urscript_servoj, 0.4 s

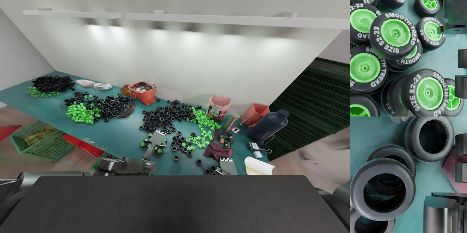R joints -125 88 -128 76 54 61 117, 268 -373 28, 0 0 -100, -77 64 0, 55, tips -59 -59 141, -73 -122 139, -49 -141 138, -6 -90 64. L joints -104 -111 -166 -4 -94 -65 36, 484 120 76, 0 0 -100, 100 9 0, 53, tips -58 79 131, -65 138 125, -45 167 129, -11 105 32. Torso joints 164. Base. Camera 59 -1 897, 66 -1 -75, 0 -100 0
servoj([-2.1850, 1.5294, -2.2308, 1.3283, 0.9499, 1.0663, 2.0482]) # right
rq_move(141) # right
set_thumb([-0.059, -0.059, 0.141]) # right
set_index([-0.073, -0.122, 0.139]) # right
set_middle([-0.049, -0.141, 0.138]) # right
set_ring([-0.006, -0.090, 0.064]) # right
servoj([-1.8067, -1.9363, -2.8893, -0.0655, -1.6360, -1.1368, 0.6248]) # left
rq_move(149) # left
set_thumb([-0.058, 0.079, 0.131]) # left
set_index([-0.065, 0.138, 0.125]) # left
set_middle([-0.045, 0.167, 0.129]) # left
set_ring([-0.011, 0.105, 0.032]) # left
set_torso([0.164])
set_base([0.000, 0.000, 0.0000])

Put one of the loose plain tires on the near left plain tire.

servoj([-2.1846, 1.5299, -2.2308, 1.3251, 0.9478, 1.0687, 2.0522]) # right
rq_move(138) # right
set_thumb([-0.059, -0.060, 0.141]) # right
set_index([-0.072, -0.121, 0.139]) # right
rq_move(143) # left
set_thumb([-0.058, 0.080, 0.131]) # left
set_index([-0.065, 0.137, 0.125]) # left
set_middle([-0.045, 0.166, 0.129]) # left
set_torso([0.161])
set_base([0.000, 0.000, -0.0002])
